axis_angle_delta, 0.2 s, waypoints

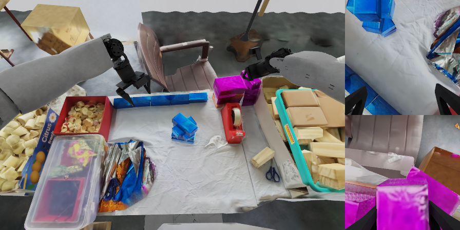R 753 -322 159, 45 16 -88, 34 -94 0, 53. L 569 192 232, -36 -35 -87, -70 71 1, 84. Base. Head 0 60. Camera 161 61 802, 49 0 -87, -1 -100 -1

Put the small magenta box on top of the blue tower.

right position: -0.1 0.3 2.3; rotation: 0.17 0.90 0.41 0.4; gripper: 3.8
left position: 0.0 0.0 0.0; rotation: 0.94 0.23 0.27 0.1; gripper: 8.5
